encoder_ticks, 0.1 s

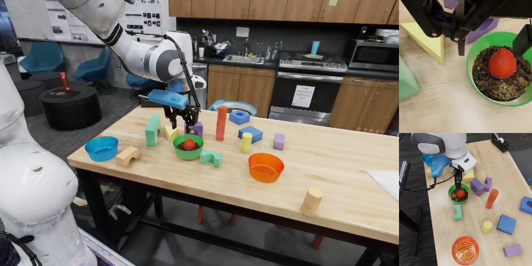R joints -6 -5 1 -137 2 136 -4, 495 -40 98, 4 2 -100, -5 -100 -3, 62. Camera -124 -427 505, 77 39 -50, 45 -89 2
1983,1986,2054,489,2074,3590,1998,62

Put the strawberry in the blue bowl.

1972,2009,2044,514,2055,3570,1972,62
